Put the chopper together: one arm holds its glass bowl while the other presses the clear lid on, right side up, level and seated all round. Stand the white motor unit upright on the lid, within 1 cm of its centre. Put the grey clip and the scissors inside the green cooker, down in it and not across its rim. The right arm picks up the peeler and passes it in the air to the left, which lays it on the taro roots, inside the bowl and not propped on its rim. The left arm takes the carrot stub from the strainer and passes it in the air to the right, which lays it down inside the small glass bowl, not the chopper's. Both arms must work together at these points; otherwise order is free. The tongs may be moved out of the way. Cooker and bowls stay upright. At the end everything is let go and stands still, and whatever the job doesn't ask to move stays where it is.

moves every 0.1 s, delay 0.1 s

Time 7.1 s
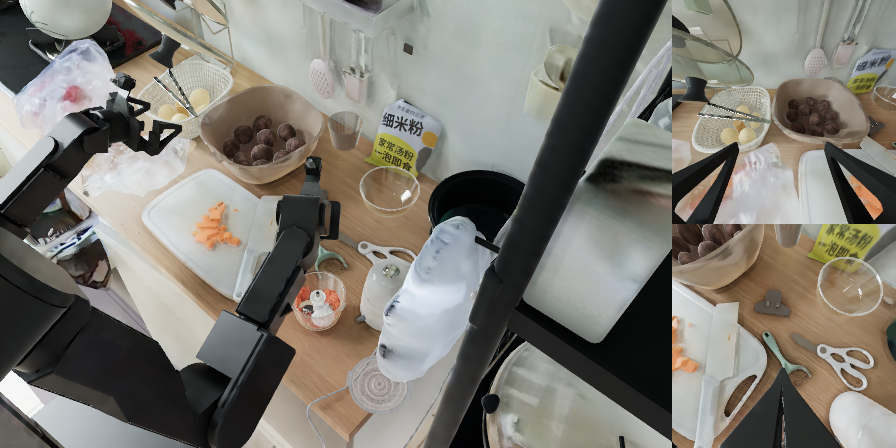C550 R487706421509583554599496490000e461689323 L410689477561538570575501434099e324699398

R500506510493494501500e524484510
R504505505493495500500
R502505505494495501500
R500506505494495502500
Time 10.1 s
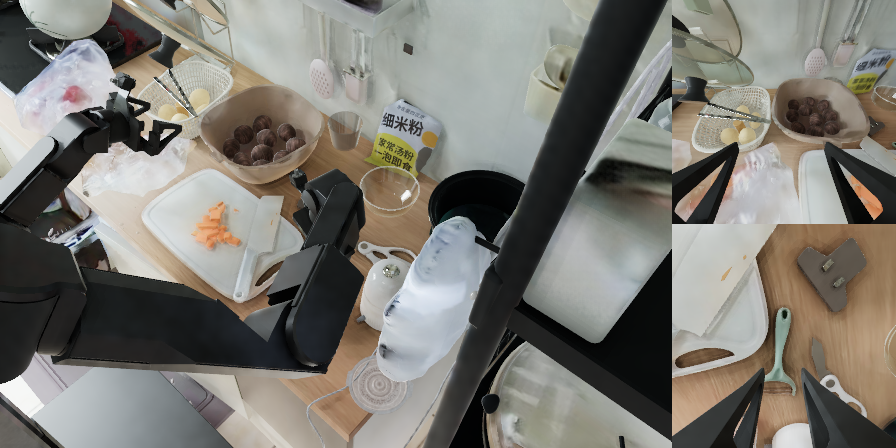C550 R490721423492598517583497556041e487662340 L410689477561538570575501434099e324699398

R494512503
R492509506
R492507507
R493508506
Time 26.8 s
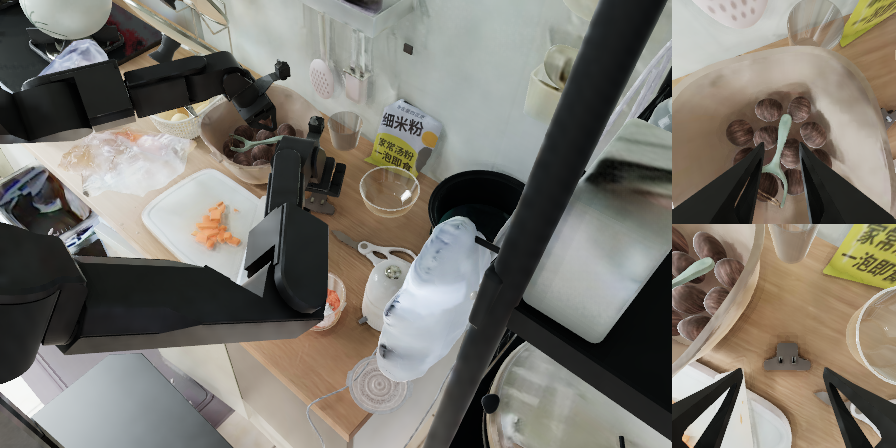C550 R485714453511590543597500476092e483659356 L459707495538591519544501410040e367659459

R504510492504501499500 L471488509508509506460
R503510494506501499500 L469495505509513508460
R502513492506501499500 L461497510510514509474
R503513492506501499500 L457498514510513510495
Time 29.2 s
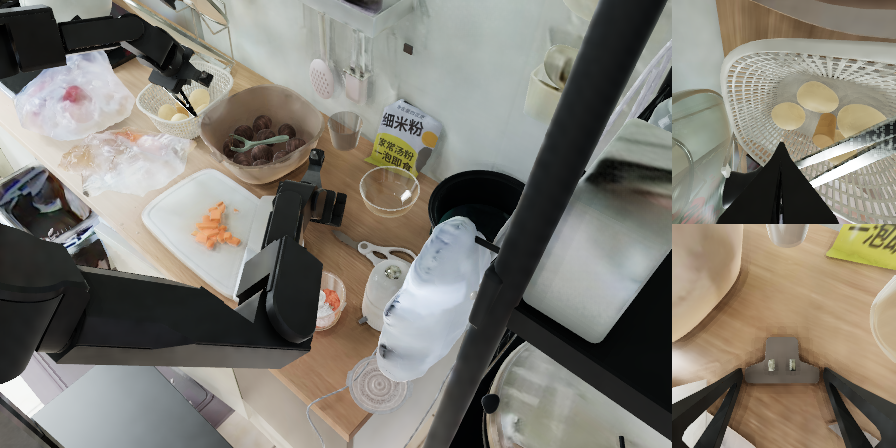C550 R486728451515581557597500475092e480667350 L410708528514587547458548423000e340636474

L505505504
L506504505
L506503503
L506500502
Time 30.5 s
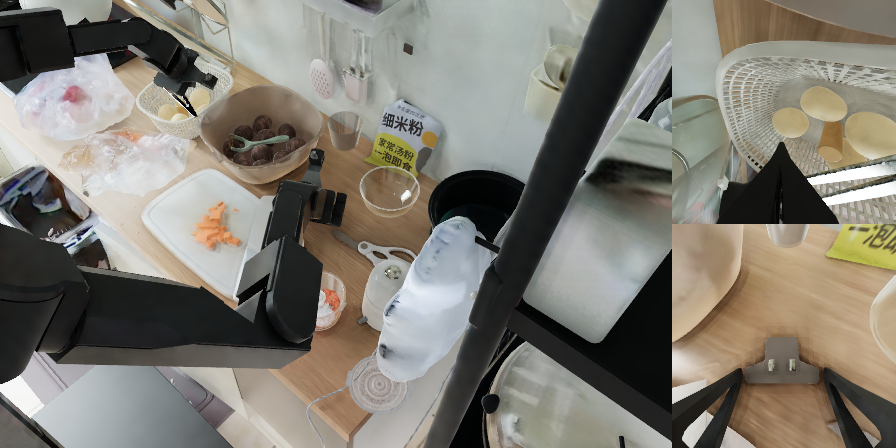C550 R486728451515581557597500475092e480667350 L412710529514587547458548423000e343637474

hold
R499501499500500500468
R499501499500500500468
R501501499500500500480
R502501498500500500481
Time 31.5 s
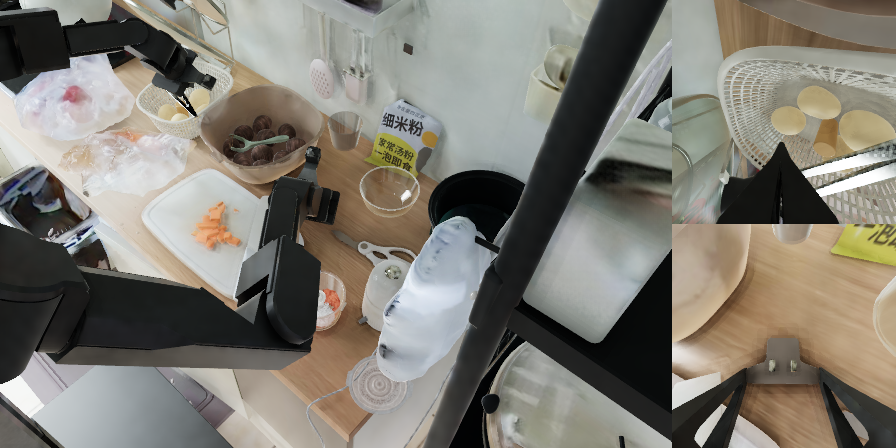C550 R484726450514583555597500475079e480667349 L410709527514587548457549424000e340637474

R528459497502506499490 L485502489
R533451498503506498490 L483503486
R527458502504504498490 L486504489
R525460501504504499490 L486504489
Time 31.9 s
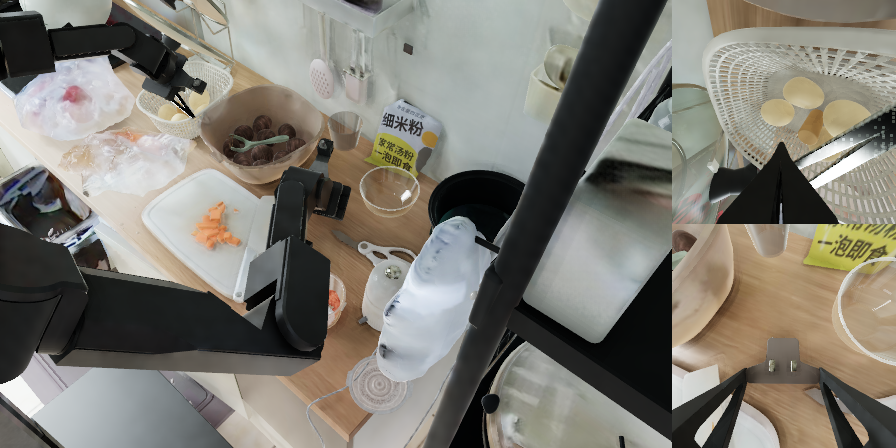C550 R491717447517583552595500469079e484664345 L406709524514586548458550424000e334638474

R526461497502505499490 L485505487
R533453496503506498490 L481505485
R529458499504505498490e511488493 L483505489
R528461498503505498490e509489494 L484506489
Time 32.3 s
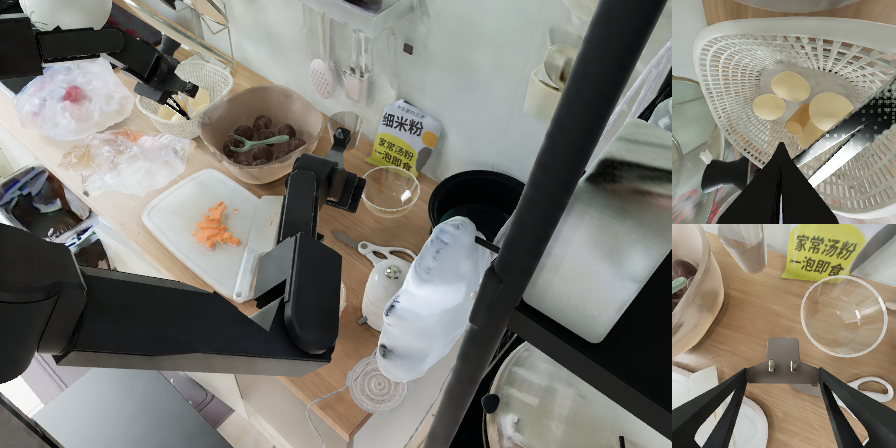C550 R498708444519584550593501462079e487660343 L403709521515586548458550424000e329638473

R528464495502506499490 L484506487
R534460493502507498490 L480507485
R532463495503506497490 L483507488
R532466495503506498490 L489507492
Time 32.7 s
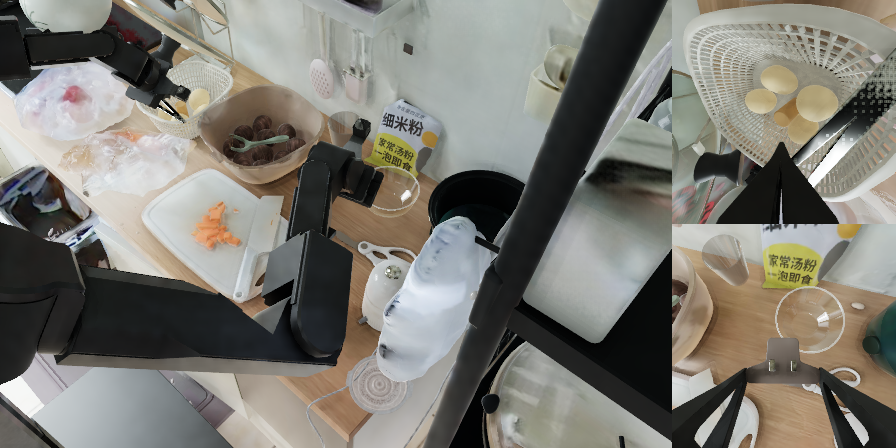C550 R506701441523585548589501455079e490658341 L399709517515586549458550424000e324638472

R532471493502507499490 L493507495
R542468490502510498490 L493507495
R537472491501508498490 L493507495
R538478489501508499490 L493507495
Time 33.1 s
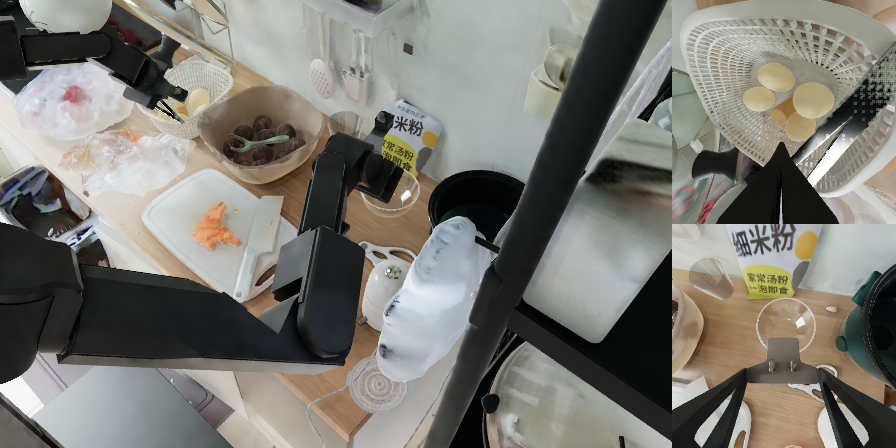C550 R515694438527585546585501448079e492654339 L398709517515586549458550424000e323638472

R539482488501509500490 L494506496
R548481484500511499490 L494506497
R540480487500509498490 L494506497
R539483488501509499490 L495506497
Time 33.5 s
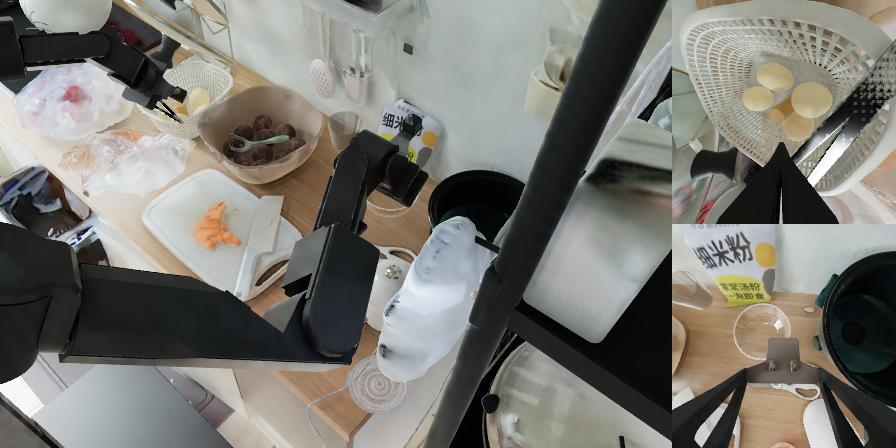C550 R526692433530586541580501439079e494651338 L398709517516586548459550424000e322638472

R539486488501510499490 L495506498
R547486484500512499490 L496506498
R537484489501508499490 L496506498
R539484488501509499490e504491502 L496506498
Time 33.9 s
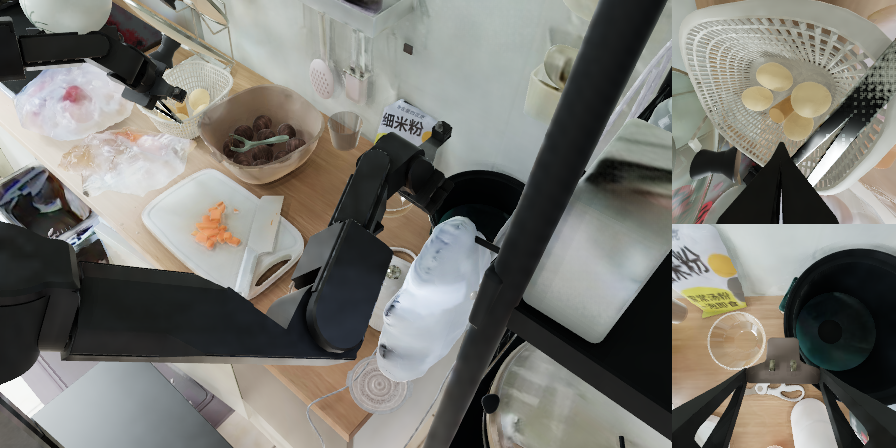C550 R537693428533587536572501431079e495649338 L398709516516586548459550424000e322638472

R540486487501510499490e503491503 L496506498
R540487487501511500490 L496506498
R531487493501508500490 L496506498
R519486500502504499490 L496505498
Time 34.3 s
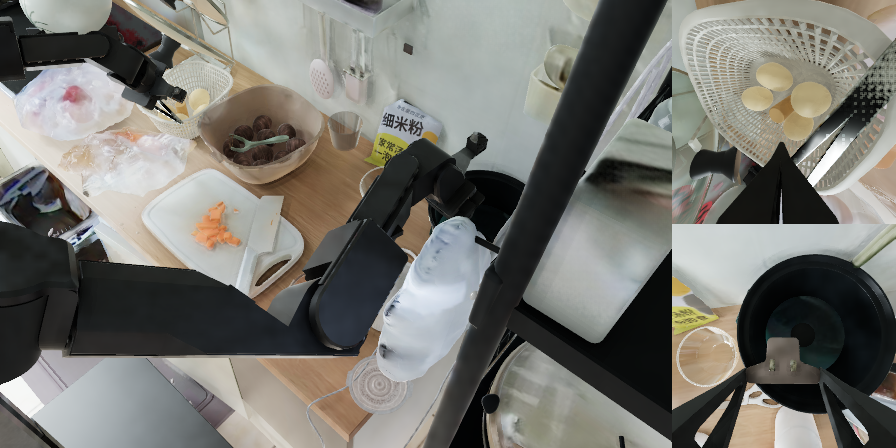C550 R550693421537588529564499423079e496647339 L398709516516586548459550424000e322638472

R515488502502503499490 L496506498
R515489503502503499490 L496506498
R517488501502504499490 L496506498
R515487502502503499490 L496506498
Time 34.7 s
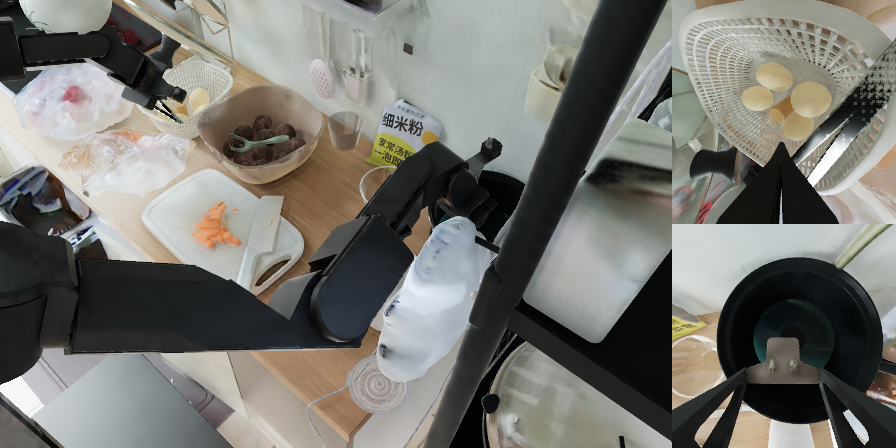C550 R555694419538588527560498420079e497645340 L398709516516586548459550424000e322638472

R513487503502502499490 L496506498
R512487504503502500490 L496506498
R511487504503502499490 L496506498
R512487503502503499490 L496506498
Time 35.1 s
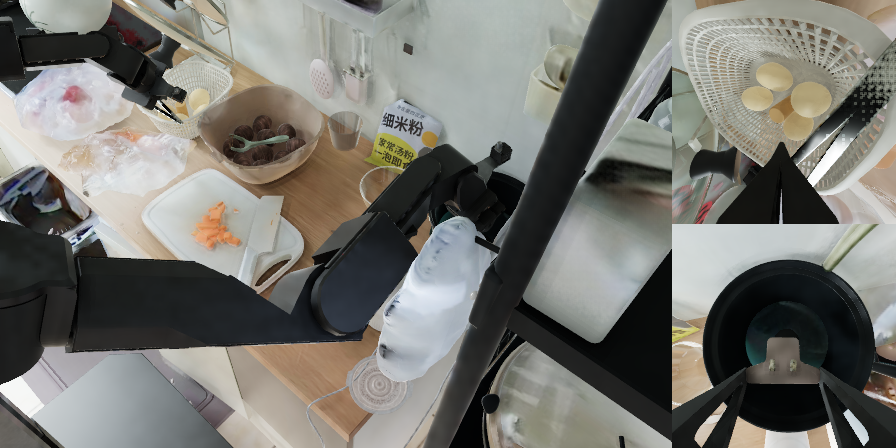C550 R558694418538589526558498419079e497644342 L398709516516586548459550424000e322638472

R511486504502502499490 L496506498
R508485506503501499490 L496505498
R506484506503501498490 L496506498
R505485506503501498490 L496506498
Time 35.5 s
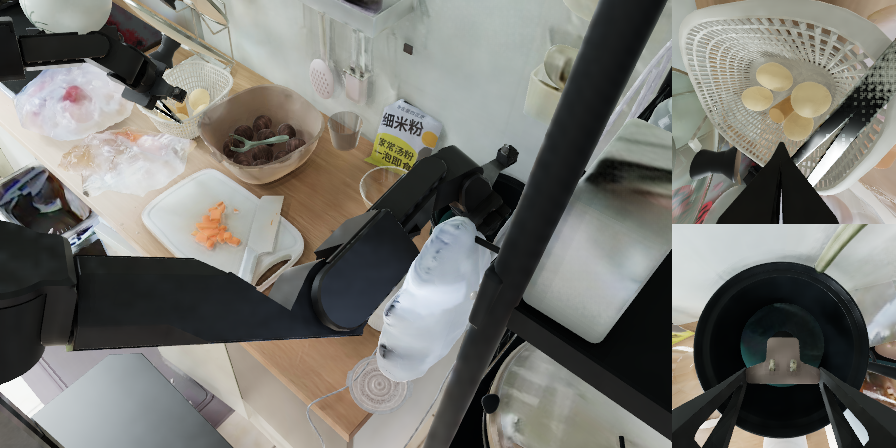C550 R560695417539589524556498417079e497643342 L398709516516586548459550424000e322638472

R504486507 L496506498
R503486507 L496506498
R503486507 L496506498
R503487506 L496506498
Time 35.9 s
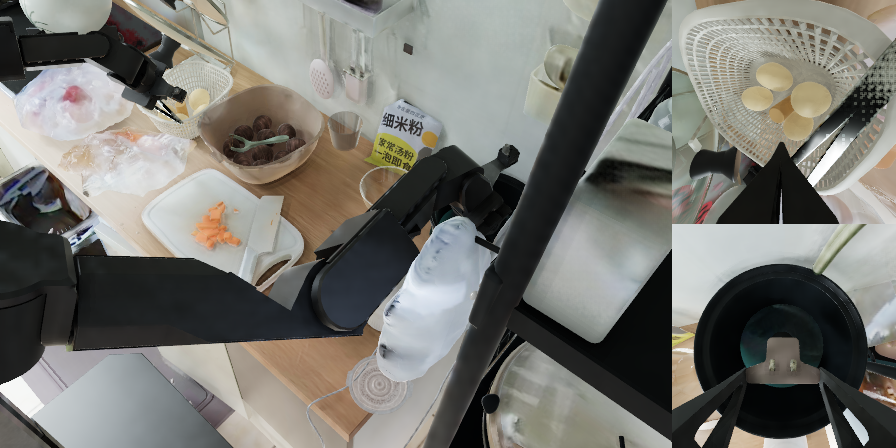C550 R560694417539589525556499417079e497643343 L398709516516586548459550424000e322638472

R502490505 L496506498
R500495503 L496505498
R499498502 L496505498
R499499502 L496506498
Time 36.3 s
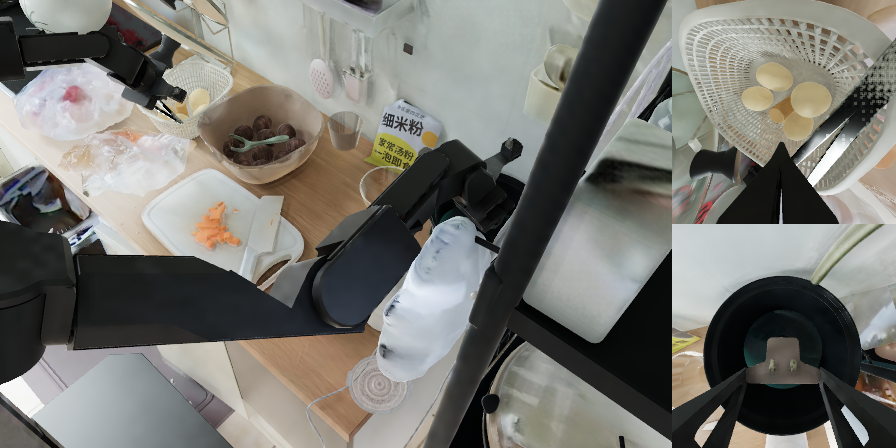C550 R561691418540588526555499417079e497642343 L398709516516586548459550424000e322638472

L496506498
L496506498
L496506498
L496506498
R500508500499499501490 L502499503498501503500
R500517499 L508492509496502504500
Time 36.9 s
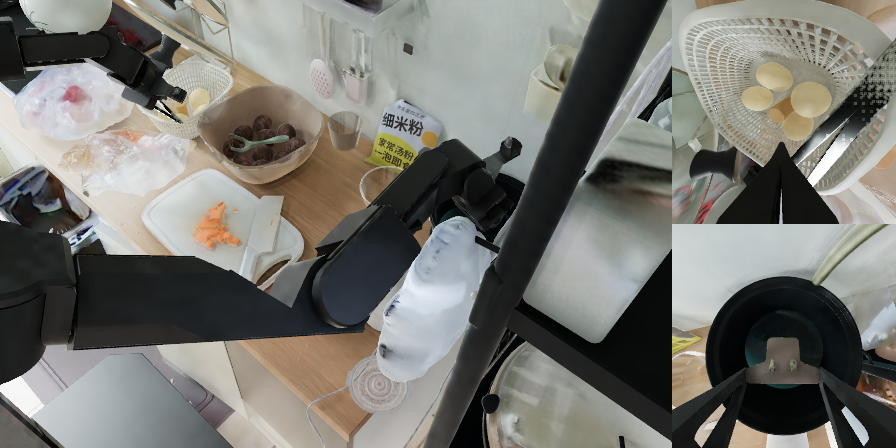C550 R561691419540588527556499417079e497642343 L397709516515587547458549424000e323638472

R500525496498501503490 L513492512493504505500
R501530493497502504490 L518493512491506506500
R504531492497503503490 L522493509490507506539
R504528493498502502490 L519493510491505506539
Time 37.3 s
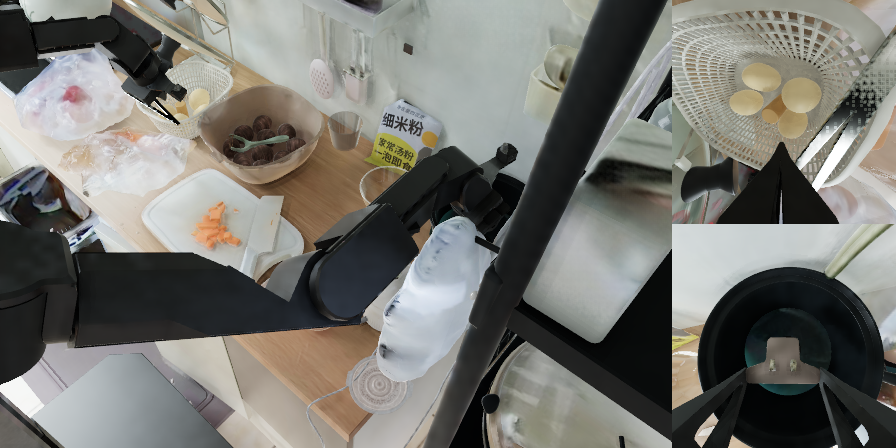C550 R561698420539588527557500418079e496642346 L398709517509594534446533422004e329635474

R504519494 L514494511495503504531
R505515494 L513496510496503504511
R505513495 L511498508495504505500
R503513495 L515495508495503504500
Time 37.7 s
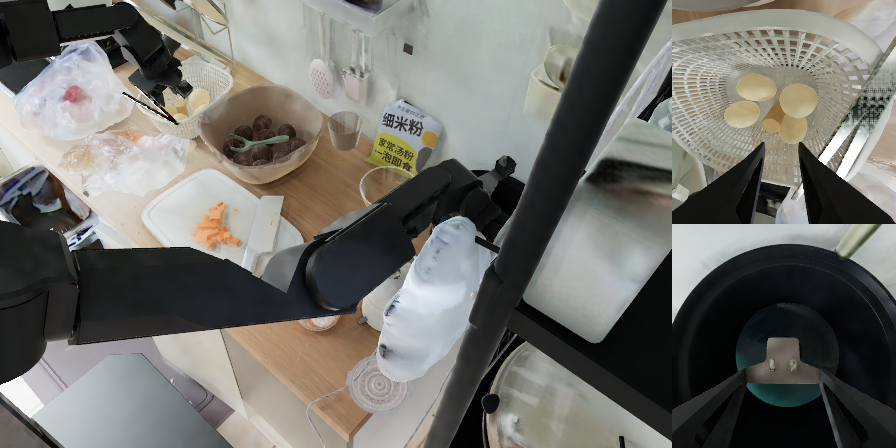C550 R562704420538588527557500418079e495642350 L400711517504598521439519423038e339631476

R502511494 L515492508498502502500
R503510494 L512493509499502502500
R504510495 L510495507497503503500
R503511496 L513494507497503504500
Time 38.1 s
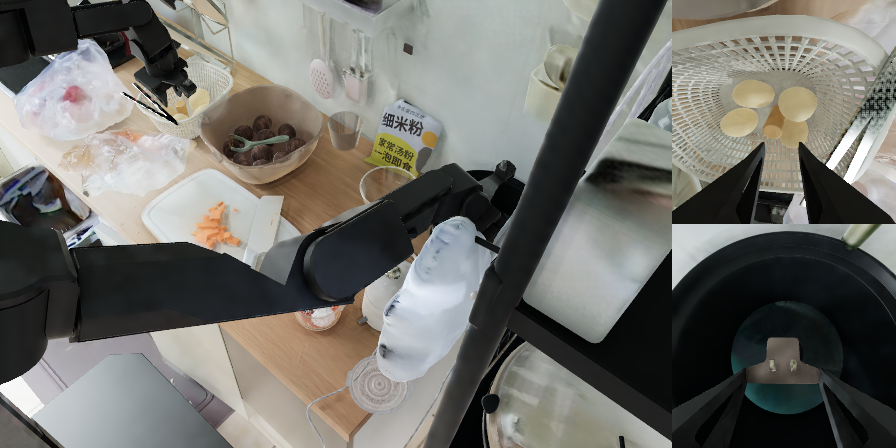C550 R562707421538588527557500418079e494642353 L401712518500599513435510425038e348629476

R501511495 L516491507
R502508492498502501490 L513490507
R502505492 L508491506
R502504493 L508491506
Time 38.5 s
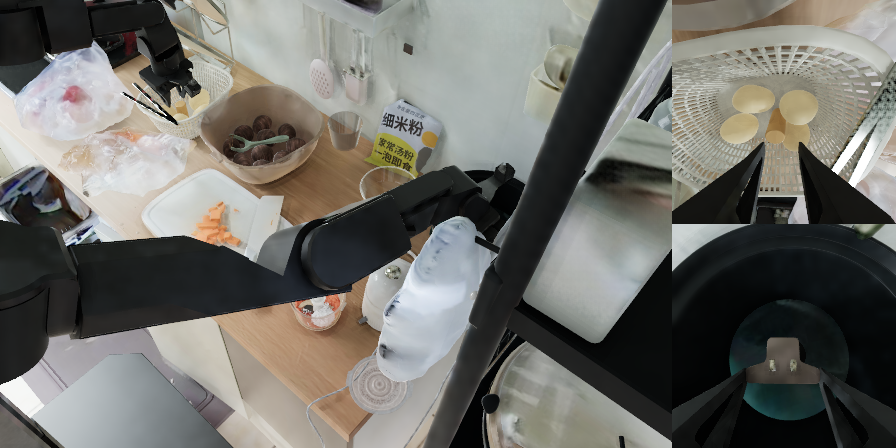C550 R562709421538589527557500418079e493641355 L403712518497599510433505426038e355627475

R502504494 L508491506
R502504494 L508491506
R502503494 L509492503
R501501497 L507495501
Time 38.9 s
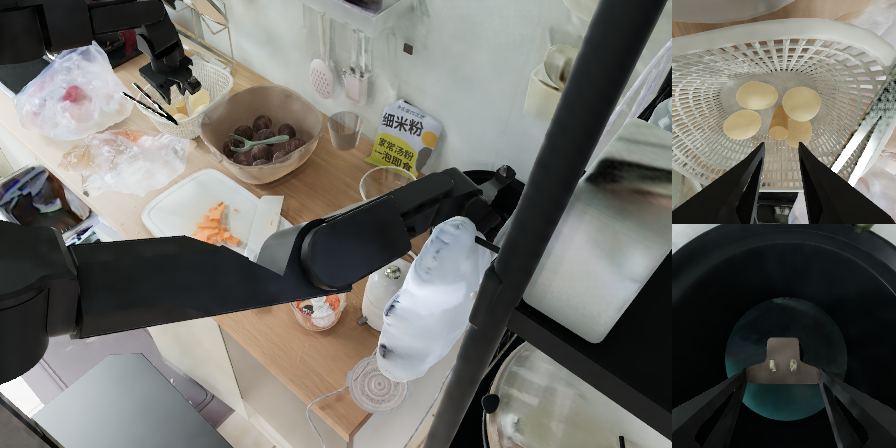C550 R563709420538589526556500417079e493641355 L404710519497599511433507426038e356626475

L504499500
hold
hold
hold
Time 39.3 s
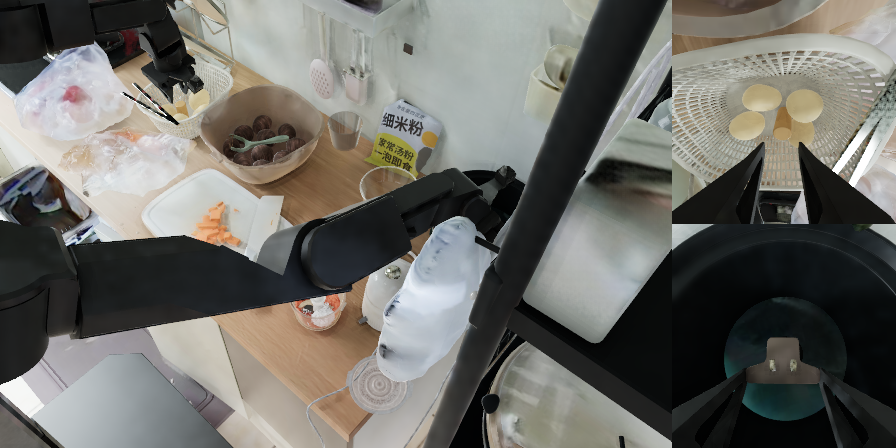C550 R563709420538589526556500417079e493640355 L404710519498599511433507426038e357626475

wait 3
R500501500500500500514
R500500500500500500507
R500500499500500500505
hold
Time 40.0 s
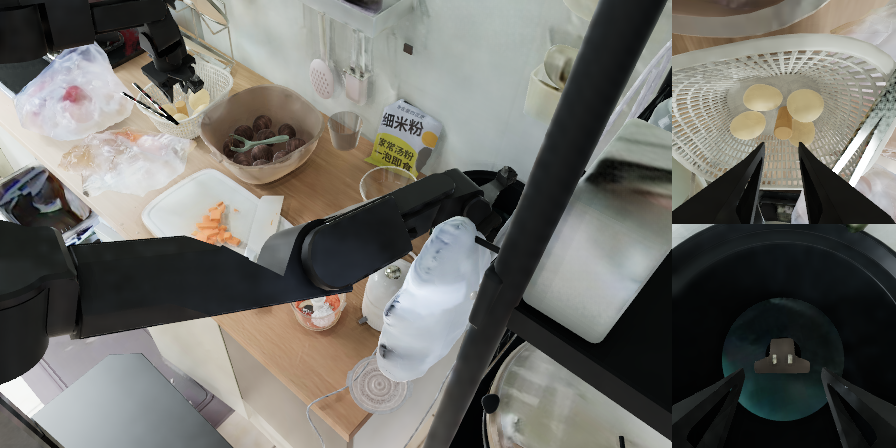C550 R563709419538589525556500417087e493640355 L404710519498599512433507426038e357626475

hold
R499500502
hold
R497485497
R494469494
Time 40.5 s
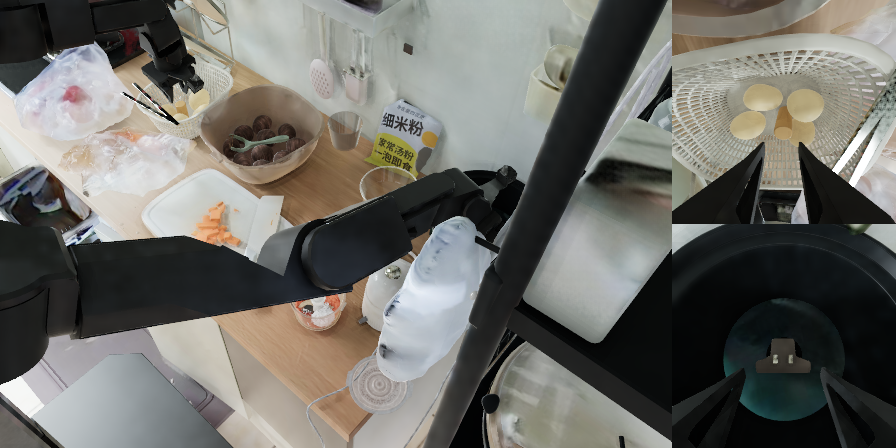C550 R562708420537589525556500417086e494641354 L404710519498599512433507426038e357626475

R489456497501492498500
R486454497499487498500
R482468503499483498470
R480483506498480498470
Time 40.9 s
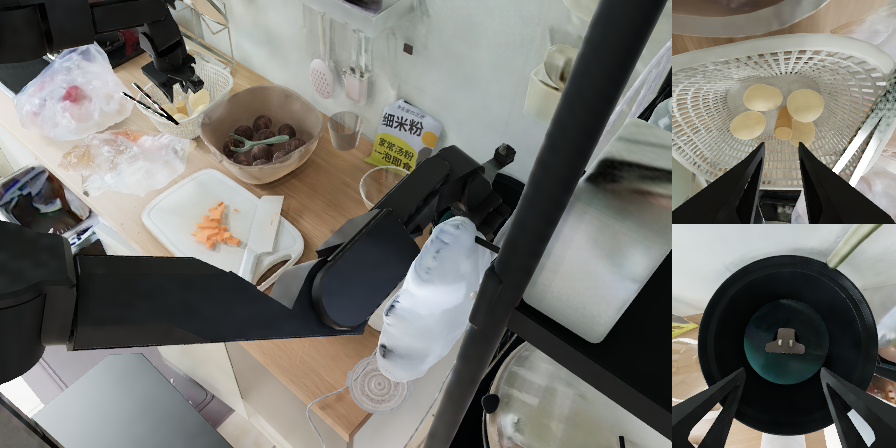C550 R558693418534590527564499423079e497642342 L404710519498599512433507426038e357626475

R479495502496480499483
R482497497495481500500
R485495496495482500500
R485493498496483499500
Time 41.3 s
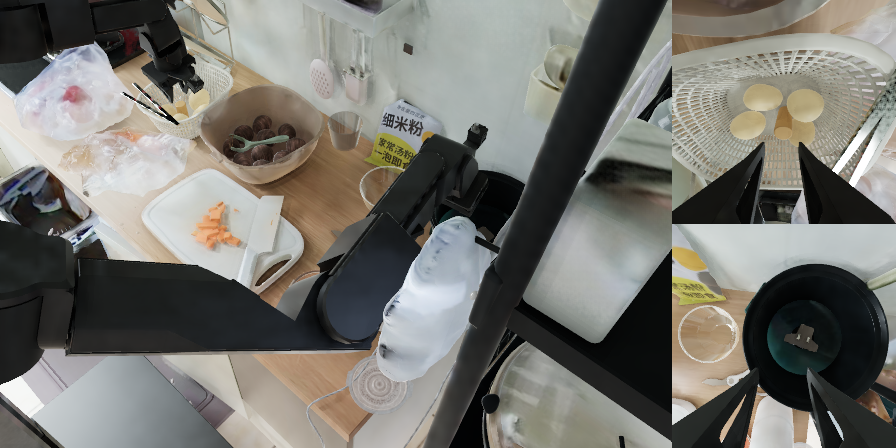C550 R549690421526591531583496445055e499640337 L404710519498599512433507426038e357626475

R485491500496482499500
R485489501496481499500
R488488500496482499500
R488487501497483499500
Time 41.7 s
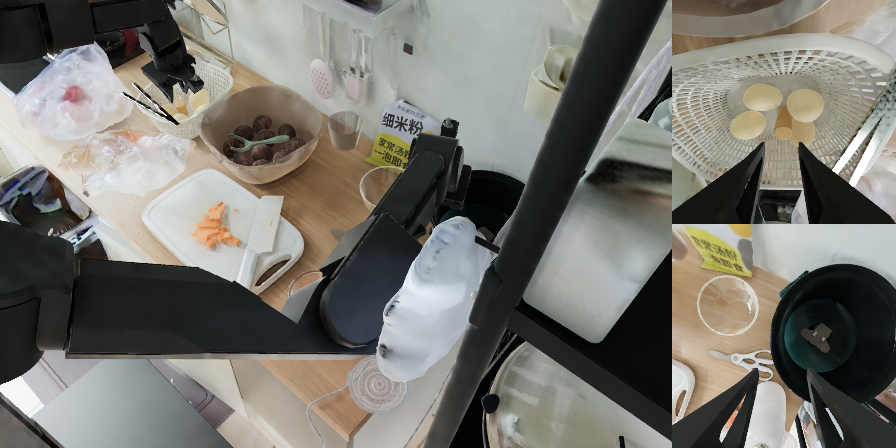C550 R540688422515594531596493474055e500638335 L404710519498599512433507426038e357626475

R488492500497483499500
R487497500497482499500
R488503500496482499500
R489507500496483499500
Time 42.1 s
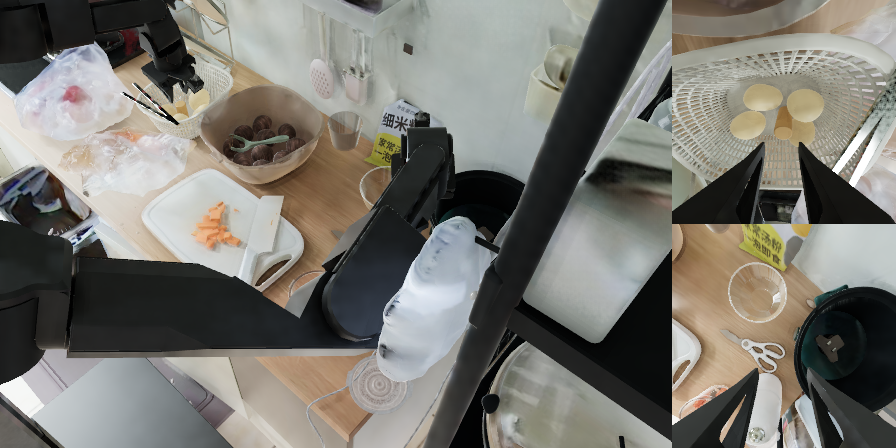C550 R533687423508595530600492498055e501636336 L404710519498599512433507426038e357626475

R489513501496484499500
R487518502496483500500
R484521505495483500500
R484522506495483500500
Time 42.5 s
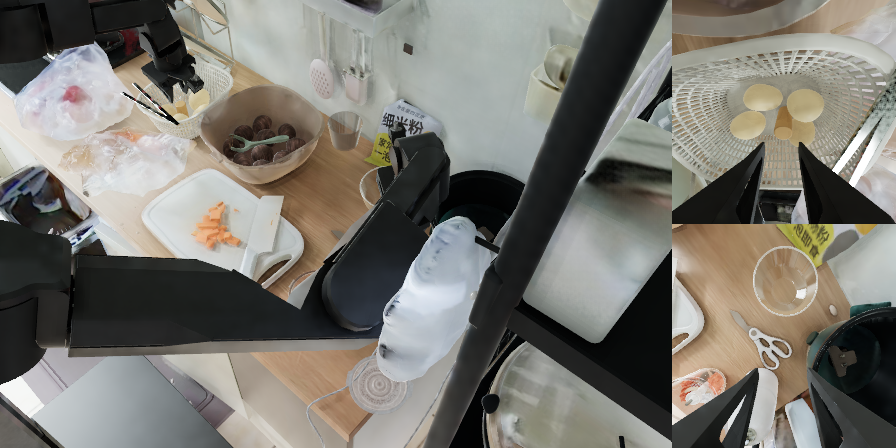C550 R527693422501596526597493525055e501635338 L404710519498599512433507426038e357626475

R484522505496482500500
R486523503495483500500
R487522503495484500500
R487520505496484500500
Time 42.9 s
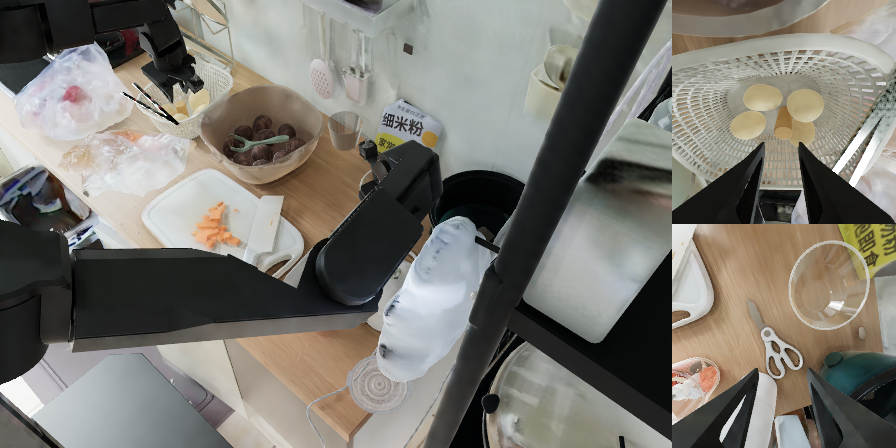C550 R519703423494598520586495551055e499634346 L404710519498599512433507426038e357626475

R492512505497491500500
R494509504497493500500
R494509502498491499500
R494510503497491499500
